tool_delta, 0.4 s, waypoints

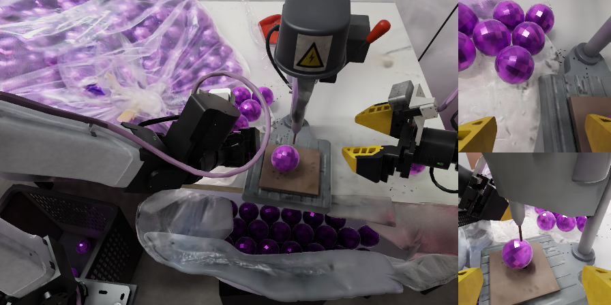R 190 399 335, -85 24 47, 48 -1 88, 75. L -17 459 389, 35 58 73, 94 -25 -25, 66. Camera 550, -4 79 61, 100 5 0

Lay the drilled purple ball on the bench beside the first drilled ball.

R461491530500506496501 L526481528514491473499
